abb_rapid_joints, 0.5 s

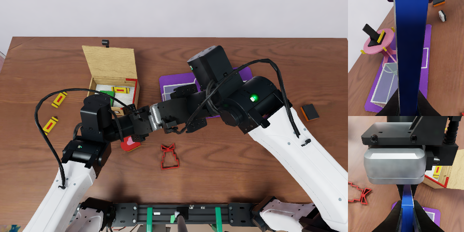R joints 38 90 94 -60 -28 -69, 255 48 306, 10 67 -73, 88 29 39, 9. L joints -11 63 38 -8 46 50, 280 76 229, 44 -81 -39, -87 -29 -39, 9. Camera 67 36 793, 35 -1 -94, 0 -100 1
T_ROB_R: MoveAbsJ [38.3,89.9,93.7,-59.7,-28.5,-69.4], vmax, fine, tool0;
T_ROB_R: g_MoveTo 9.1;
T_ROB_L: MoveAbsJ [-11.5,62.7,37.6,-8.1,45.7,50.2], vmax, fine, tool0;
T_ROB_L: g_MoveTo 9.0;

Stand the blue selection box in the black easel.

T_ROB_R: MoveAbsJ [38.3,89.9,93.9,-59.7,-28.5,-69.4], vmax, fine, tool0;
T_ROB_R: g_MoveTo 29.0;
T_ROB_L: MoveAbsJ [-11.5,62.7,37.6,-7.9,45.2,50.2], vmax, fine, tool0;
T_ROB_L: g_MoveTo 0.0;
